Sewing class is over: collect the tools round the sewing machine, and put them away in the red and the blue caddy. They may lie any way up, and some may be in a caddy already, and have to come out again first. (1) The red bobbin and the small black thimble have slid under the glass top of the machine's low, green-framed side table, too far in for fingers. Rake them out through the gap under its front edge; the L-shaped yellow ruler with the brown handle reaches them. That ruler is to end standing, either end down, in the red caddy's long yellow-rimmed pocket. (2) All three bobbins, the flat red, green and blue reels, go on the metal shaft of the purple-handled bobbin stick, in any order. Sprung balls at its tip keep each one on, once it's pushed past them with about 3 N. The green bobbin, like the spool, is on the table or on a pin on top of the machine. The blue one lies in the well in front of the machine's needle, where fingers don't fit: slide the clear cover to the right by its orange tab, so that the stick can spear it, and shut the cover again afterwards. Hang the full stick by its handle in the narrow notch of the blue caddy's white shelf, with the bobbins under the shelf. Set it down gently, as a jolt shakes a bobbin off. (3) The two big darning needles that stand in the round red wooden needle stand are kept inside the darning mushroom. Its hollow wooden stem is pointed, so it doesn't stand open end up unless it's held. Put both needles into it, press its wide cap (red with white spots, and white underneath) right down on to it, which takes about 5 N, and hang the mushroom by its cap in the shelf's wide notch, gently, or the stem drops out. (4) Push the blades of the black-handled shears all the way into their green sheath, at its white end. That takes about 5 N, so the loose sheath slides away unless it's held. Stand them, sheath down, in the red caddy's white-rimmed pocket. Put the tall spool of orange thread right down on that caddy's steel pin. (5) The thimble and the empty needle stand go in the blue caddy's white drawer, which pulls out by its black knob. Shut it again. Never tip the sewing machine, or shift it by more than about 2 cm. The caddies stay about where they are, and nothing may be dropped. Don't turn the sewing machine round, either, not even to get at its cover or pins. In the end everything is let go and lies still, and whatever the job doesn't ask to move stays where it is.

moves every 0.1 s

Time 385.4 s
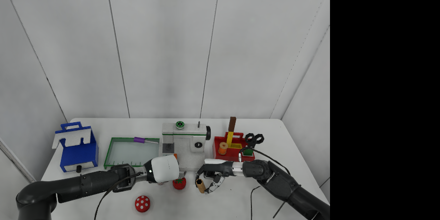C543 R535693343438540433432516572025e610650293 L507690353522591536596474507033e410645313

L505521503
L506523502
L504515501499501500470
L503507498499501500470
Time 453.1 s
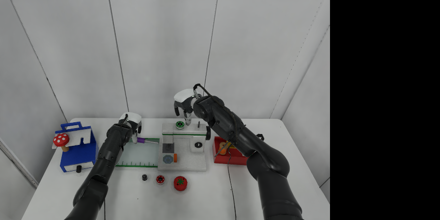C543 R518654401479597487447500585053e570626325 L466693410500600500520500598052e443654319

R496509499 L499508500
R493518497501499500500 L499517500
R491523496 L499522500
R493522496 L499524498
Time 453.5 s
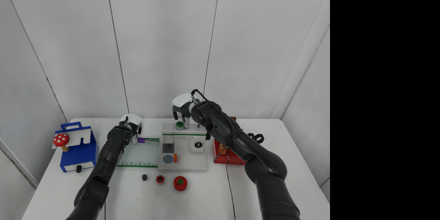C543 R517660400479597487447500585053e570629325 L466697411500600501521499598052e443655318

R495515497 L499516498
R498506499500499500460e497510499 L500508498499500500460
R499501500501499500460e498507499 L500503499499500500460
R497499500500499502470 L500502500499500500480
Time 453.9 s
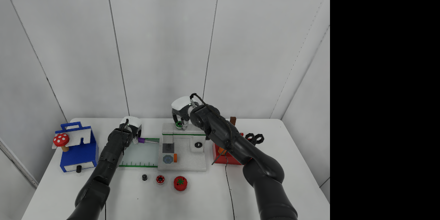C543 R516663400480597487446500584034e569633324 L466700411500600500521500598023e444655318

R498501500500500501473 L500502500500500500483
R498500500500500500473 L500501499500500500483
R498501499500500500473 L500501499500500500483
R499493499 L498494500
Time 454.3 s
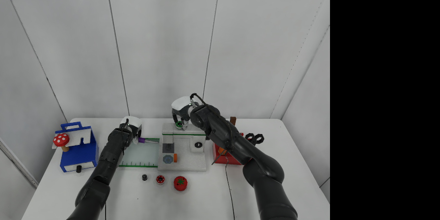C543 R516663400479597487446500584034e569632324 L466700411500600500521500598023e444655318

R501485499 L497486501500499500490
R501481500 L497480502
R501479501 L499478503
R499483501 L498483503
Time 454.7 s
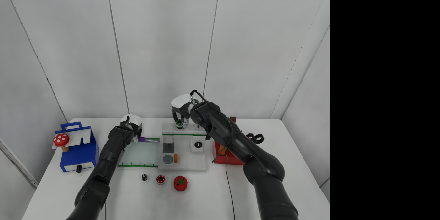C543 R516659399479597486446501584034e569631325 L466696410499600499522501598023e443655319

R500490501 L498490503
R502495500 L498495502
R502497500 L498496502
R502497501 L498496502
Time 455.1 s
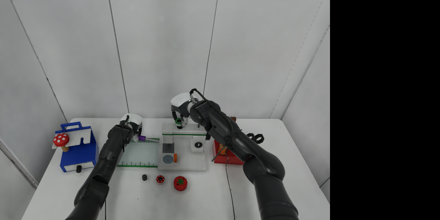C543 R515658399479597486446500584034e569630325 L466695410499600500522501598023e443654319

R503497501 L498496502
R502497501 L499496502
R502498501 L499497501
L500498501
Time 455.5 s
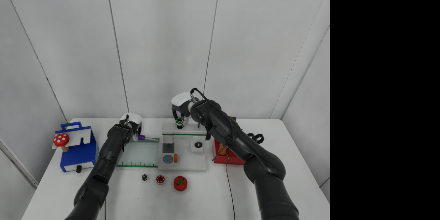C543 R516657399479597487446500584034e569629325 L466694410499600500521500598023e443654319

hold
hold
hold
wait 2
R496499486499495500490 L499499495502502504490
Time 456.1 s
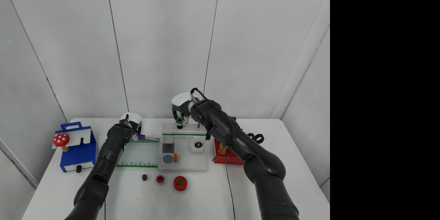C543 R516657399479597486445500584034e570630325 L466693410499600501521500598023e443655318

R493499472498490500490 L498497491505504508490
R491505466499487500490 L498495489508505510490
R493514465499487499490 L497497487508506511490
R494518465499488499490 L497498487507506510490
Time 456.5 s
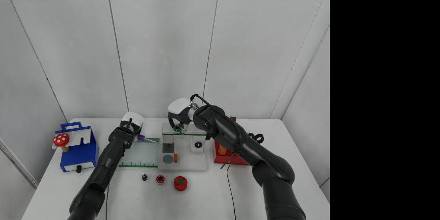C543 R512657387482597483433501574034e576632322 L466690407487599511528493596023e439660315

R494522467499489500490 L496498488506506510490
R493526468499489500490 L496497488507506511490
R493529470499490500490 L497496488507506511490
R493530471499490500490 L498496488507506510490
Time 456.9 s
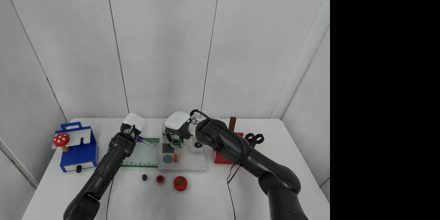C543 R510665375484597479423501564034e581640319 L465687404475594522536488592023e435664311

R493532472499490499490 L497496488507506510490
R494533473499490499490e505526488 L497496488507506511490
R495533473499491499490e504527487 L497496488507506511490
R494533472498491500490 L498496488507506510490
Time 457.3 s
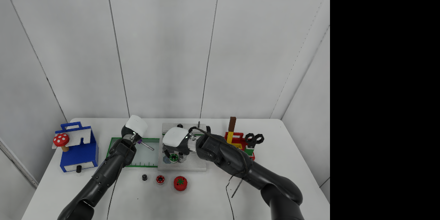C543 R508677365488596476416503554034e584648315 L464684400464587534545484588023e430666308

R493531473498491501490 L498495488507506510490
R493532474499491500490 L498496488507506510490
R493534473499491499490 L498495488508506511490
R493533472498491500490 L497496488508506511490
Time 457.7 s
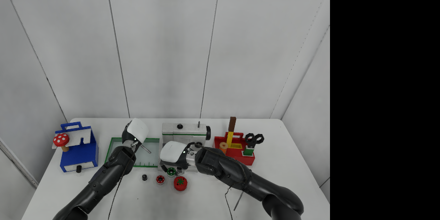C543 R506687356491596474410503543034e585655310 L463681396456577546554482583023e425668305

R492531470498490500490 L498496488507507510490
R492531470499490500490 L498496488507507510490
R492530470499490500490 L497495489507506510490
R493532474498492500490 L497494487509507512490
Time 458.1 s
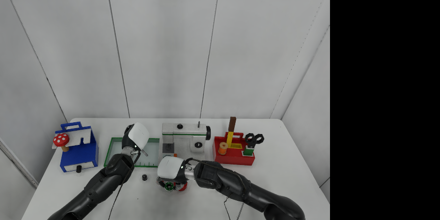C543 R503698346494596473405503532034e586660306 L463677393450565557563482576023e420669302

R495533479498494500490 L497492485510508515490
R496527487499497500490 L497493483510509516490
R498522493e500503498 L496492483510509515490
R498512496e501497502 L495492483511508515490
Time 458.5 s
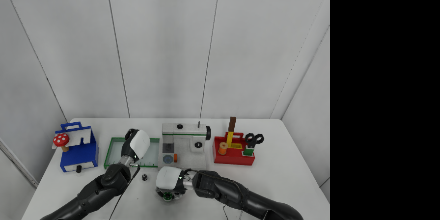C543 R502706342495596472404503528034e586664303 L462672387446544571574485566023e413668298

R500506498 L495493483511508515490
R501503499 L496494482510509515490
R501503499 L495494483509508515490
R500502499 L495497489505505510490
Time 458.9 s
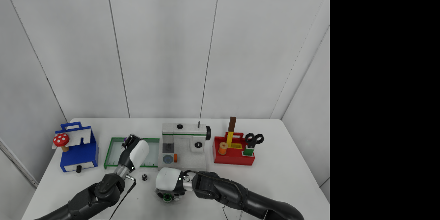C543 R502707341495596472404503527034e586663304 L461669382447523582582491556023e405666294

R501503499 L496498491505504508490
R501502499e502494504 L498496491506505508490
R500502499e502493505 L499498490505505508490
R500502499 L498498492504504507490
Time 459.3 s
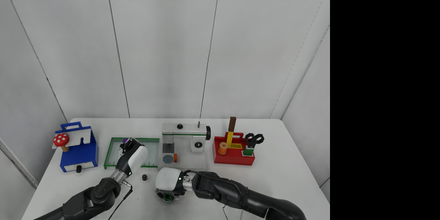C543 R502707342495596472404503527034e587662305 L460667379450512586586496551023e401664292

L498497493504503506490
L499496493505503506490
L499497492505504506490
L500499494503503504490
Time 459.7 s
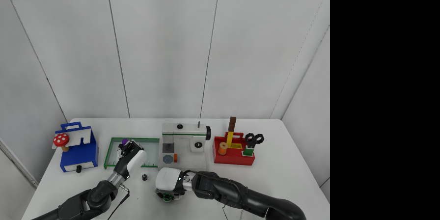C543 R502707342495596472404503527034e587661305 L460665377453502588588500547023e399662291

L499501496
L500501498
L501502498
L502502498
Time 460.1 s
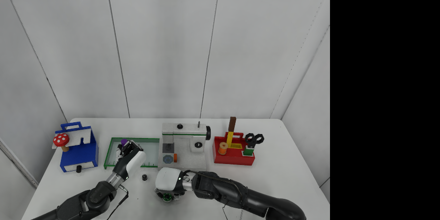C543 R502707342495596472404503527034e587661305 L459665377453501588588500547023e398662291

L502502498
L501501498
hold
hold
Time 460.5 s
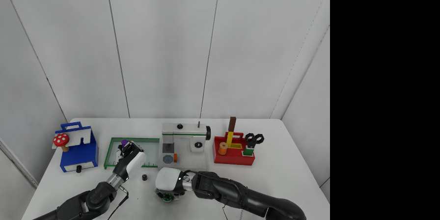C543 R502707342495596472404503527034e587661305 L460665376453501588588501547023e398662290

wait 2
R501500500500500500531
R501500500500500500531
R500500500500500500518
R500500500500499500507
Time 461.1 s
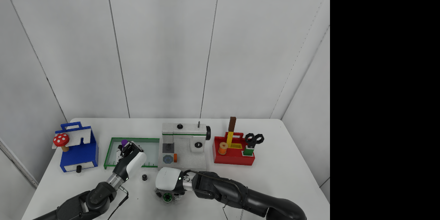C543 R502707342495596472404503527049e587661305 L460665376453501589589501547023e398662290

R500500500500499500505
R501501501500500499505
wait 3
R502487505
R504473509
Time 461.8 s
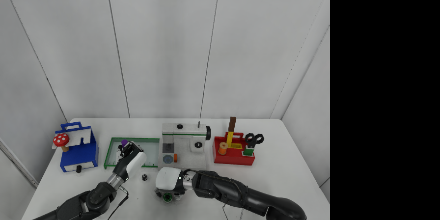C543 R502706342496595470404505527051e587659306 L460665376453501589589501547023e398662290

R506464524507497499500
R506458538515495500500
R507466541518493500484
R508476540518493500484
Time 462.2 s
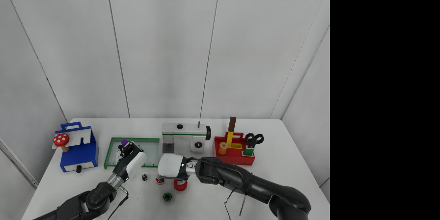C543 R505695354500599487402502521047e589651310 L460665376453501589589501547023e398662290

R506487526511496500495e504477509
R505492526511495499500e503476510
R507495531515493498500
R505495524510495499500
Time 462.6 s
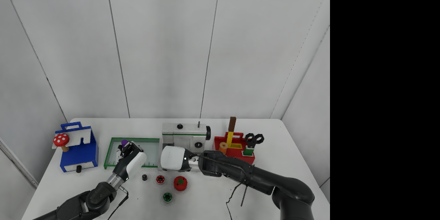C543 R508693365501600504401501514042e589645313 L460665376453501589589501547023e398662290

R504497520508496500500e499484507
R503496521510495500500e498482508
R505496522510496498500
R504496518508497499500
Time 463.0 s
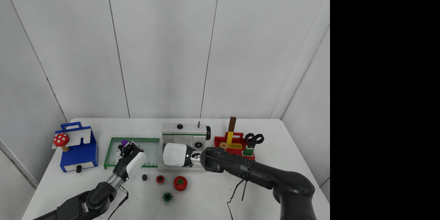C543 R510693373502599515400501508042e588640316 L460665376453501589589501547023e398662290

R500496509504498500500
R498495507503498501500e497486506
R497495507504497501500e497484507
R500494509505498500500
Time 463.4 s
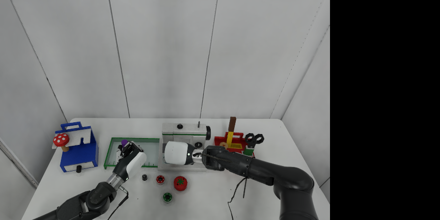C543 R511694376502598520400501506042e588637317 L460665376453501589589501547023e398662290

R500494508504498500500
R498495507504498500500
R498495508504498500500
R496495505503498501500e496489505
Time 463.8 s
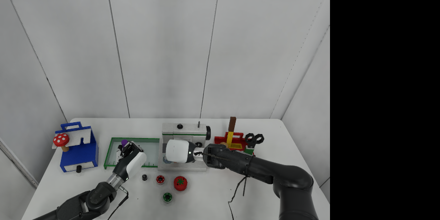C543 R512693379503597524400502505042e587636318 L460665376453501589589501547023e398662290

R496495502e497489504
R496495501
R495495500
R495495499
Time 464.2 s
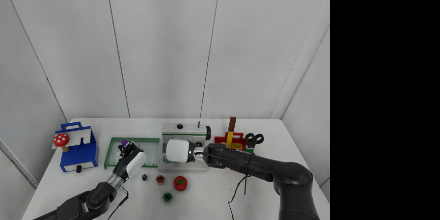C543 R513693380504597525400502505042e586634318 L460665376453501589589501547023e398662290

R495495499
R495495499
R496496499
R497498500
R498498500
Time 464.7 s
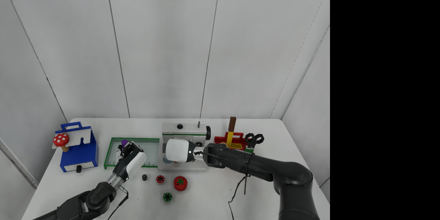C543 R512693380503597526400502504042e586634319 L460665376453501589589501547023e398662290

hold
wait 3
R499508503 L507502495500505500490
R498517506 L513504489500510500490
R500522506 L518507483500515500490
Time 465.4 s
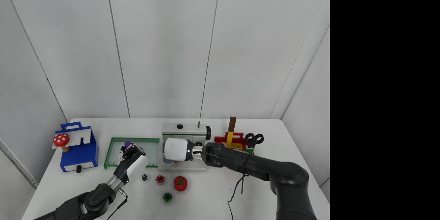C543 R510693382501596527400500504042e584635319 L464666373463501593593500537023e396662289

R502524504 L520508480500517500490
R503517501499501499469 L520509479500518501490
R503509499500501499469 L519510480499518501490
R511504498500500499493e505492500 L520508480500518501490
